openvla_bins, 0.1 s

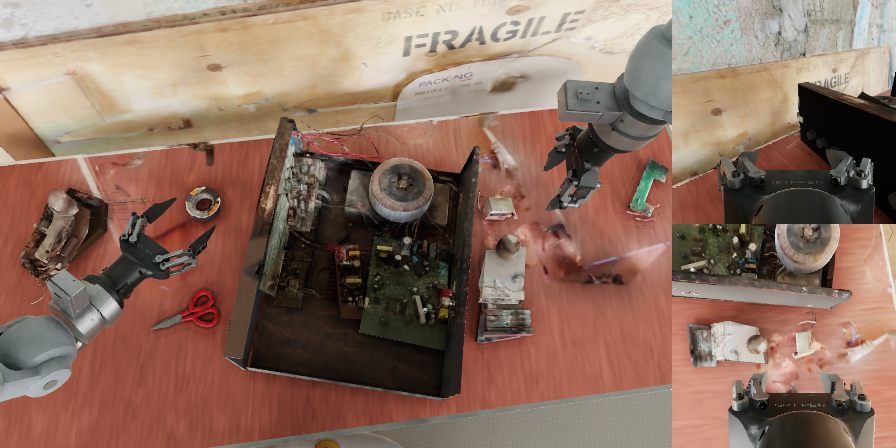R 324 -55 816, -9 34 93, 9 -93 35, 65. L -229 -16 857, 55 -63 55, 82 55 -19, 82. Camera 914, 1 -37 -93

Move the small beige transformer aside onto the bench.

122 127 142 126 131 125 162 130 126 133 130 129 127 207
